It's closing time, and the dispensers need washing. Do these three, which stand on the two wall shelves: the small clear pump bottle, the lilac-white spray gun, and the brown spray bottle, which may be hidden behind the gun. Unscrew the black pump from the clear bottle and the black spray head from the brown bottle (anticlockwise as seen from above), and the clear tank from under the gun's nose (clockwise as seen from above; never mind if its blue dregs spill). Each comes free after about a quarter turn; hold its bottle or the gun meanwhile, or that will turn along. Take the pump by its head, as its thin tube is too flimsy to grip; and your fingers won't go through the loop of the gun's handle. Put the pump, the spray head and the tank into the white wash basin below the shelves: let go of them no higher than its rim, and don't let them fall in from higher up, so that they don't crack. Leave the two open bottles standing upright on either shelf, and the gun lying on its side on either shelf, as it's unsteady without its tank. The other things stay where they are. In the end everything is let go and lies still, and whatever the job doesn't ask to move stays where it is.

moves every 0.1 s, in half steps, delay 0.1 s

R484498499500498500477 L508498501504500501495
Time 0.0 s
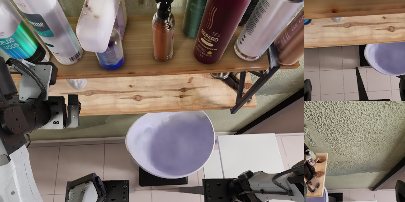C568 R636624322497555583600501502098 L444624296500587549600500500098

R468496498500496500477 L515496505506500501495
R440492493502494500460 L523492508510500500494
R414478493503492496469 L527488509514498500500
R406466493505492495485 L525488507514498500500
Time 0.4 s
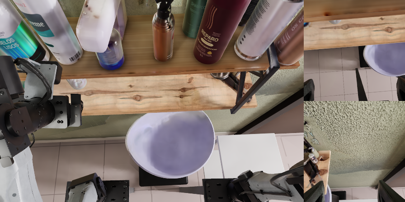C568 R632627322495556582600504504053 L446624297501586551600500498092

R404464491507492495500 L527488507516496501500
R406474489505492497500 L529486509516496501500
R404480489504492499500 L531486510518494501500
R432482492504494499500 L517490505512492500500
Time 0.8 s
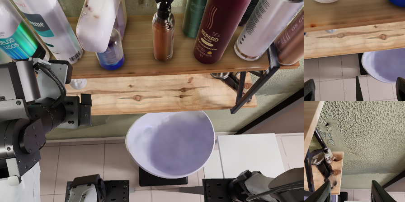C568 R617623321491555583600502509045 L452623299502582558600501495091

R433484490504494499500 L515490505512490500500
R425488489504494501500 L521488510516492499500
R407486487504492501500 L528486513518494499500
R433480488504494499500 L515490507512492500500
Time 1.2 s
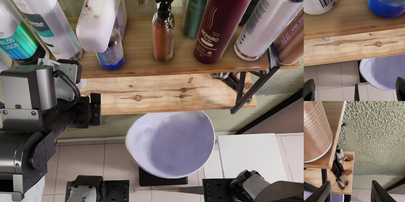C568 R606622319487554583599502514045 L457621300502577564600502494091

R435482488506494499500 L513488508514492499500
R429492487504494501500 L518484511518492499500
R411492484504492499500 L528484513520494500500
R438486485507496497500 L515488509514492500500
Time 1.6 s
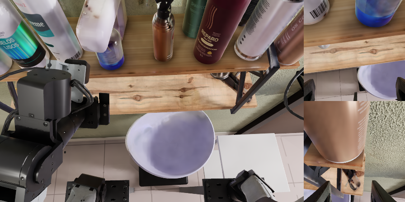C568 R594621318483553583598502519045 L462620302503571570600502493091

R440488483506496499500 L511488508516490499500
R434496482504494501500 L518484513518492499500
R416496479504490501500 L528482515523494498500
R442490484506496501500 L514486511516492499500
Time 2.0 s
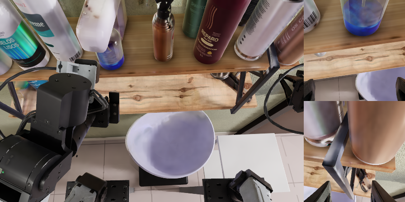C568 R582621316478552583597501525045 L467618303504566575600502492091

R445492480506496501500 L512488510516490499500
R439500479504494503500 L520484514520490500500
R421500474504490503500 L529482517523492498500
R447494480506496501500 L514486513516490499500
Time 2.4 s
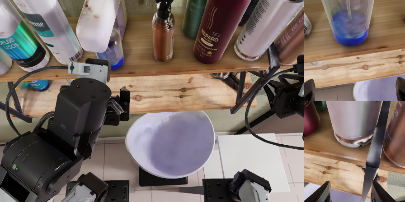C568 R570620313472550582595500532045 L473617305505559581600502492091

R451498477506496503500 L513488517516490499500
R445502476503494505500 L527488521520492500500
R432506470503490505500 L537488523522494500500
R431502465507490505500 L539490523522492502500
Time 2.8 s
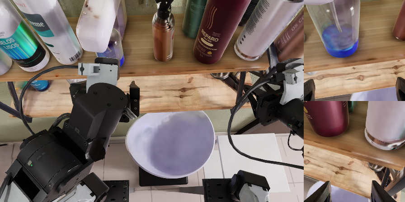C568 R559621309464548580591500541045 L478615308506550586600501493091

R435502464507492505500 L540490523524490502500
R450502471507496505500 L533490520522490502500
R454504472507496507500 L535490520522490502500
R451508469505496507500 L542488524524490500500
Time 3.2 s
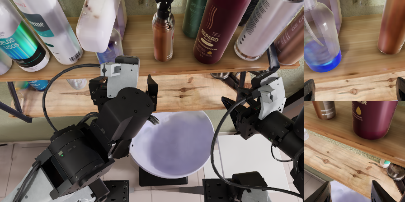C568 R545621302453543577585499553045 L487614312506540591600501493091

R464504473505498507500 L533490518520492502500
R468500474507500507500 L532496514517492505500
R462502473508498510500 L538496513519492505500
R472500477508498510500 L527490509517494505500
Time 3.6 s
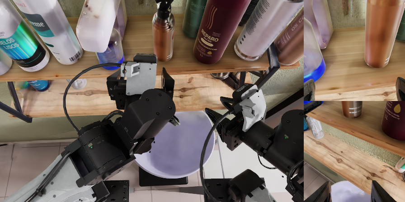C568 R534623296443541571578500562045 L496613316505530595600499495091

R474502477508502510500 L523496508515492509500
R468500474508498510500 L521494506515494509500
R470498474508498510500 L522496504511494508500
R481496482506504509500 L514500502506496509500
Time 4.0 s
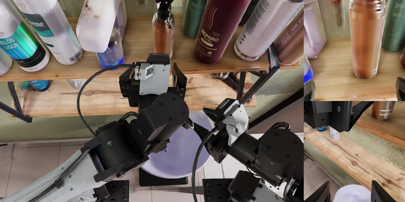C568 R525625289434537566571499571045 L501612317503521598600499497091

R484494485506504509500 L510498502507496505500
R486496485506504509500 L508496501507496505500
R490496490506506509500 L506500499505498507500
R493496493504506509500 L506502499503498507500
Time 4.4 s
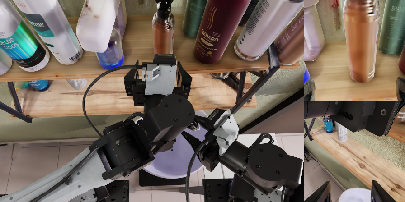C568 R520626285431534564567499574045 L503611318502518598600500498091

R500494500503506507500 L506500499
R500494500503506507500 L504500499
R497494495503504507500 L504498499
R493496493503502507500 L502496498
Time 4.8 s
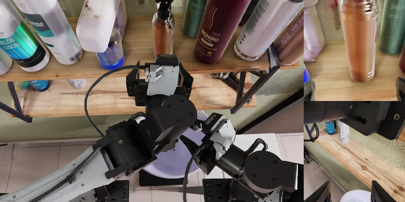C568 R518626283430532564567499574045 L504612318501518598600501499091

R493496495503502507500 L502498498
R495496495503502507500
R498496498
R502496502
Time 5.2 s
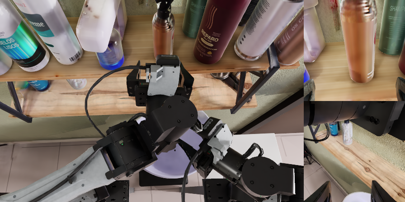C568 R516626281428530563565499576045 L504611318501517599600502499091

R503494505499504504500
R502496502
R502496502
R502496502
